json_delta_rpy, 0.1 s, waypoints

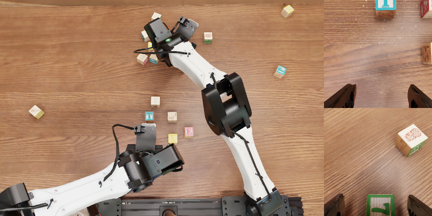R 558 -58 50, 60 -39 -70, -57 -82 -3, 61. L 172 73 80, 49 1 -87, -1 -100 -2, 48. Camera 16 33 895, 33 -1 -94, -1 -100 1

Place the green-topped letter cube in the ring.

{"right": {"position": {"x": -3.6, "y": -1.1, "z": -23.2}, "rotation": {"roll": -1.3, "pitch": 2.5, "yaw": 0.7}, "grip": 0.61}, "left": {"position": {"x": 0.1, "y": 0.4, "z": 0.0}, "rotation": {"roll": -0.1, "pitch": 0.3, "yaw": -0.1}, "grip": 0.52}}
